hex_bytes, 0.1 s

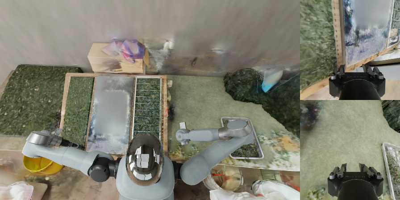R 369 1260 491, 47 78 42, 87 -49 -5, 39. L -534 1292 359, 66 75 -2, 73 -64 -25, 53. Camera 1388, 1 84 54, 100 -1 0

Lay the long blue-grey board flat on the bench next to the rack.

82E7AB7C88108097F49C5800800800800800800786
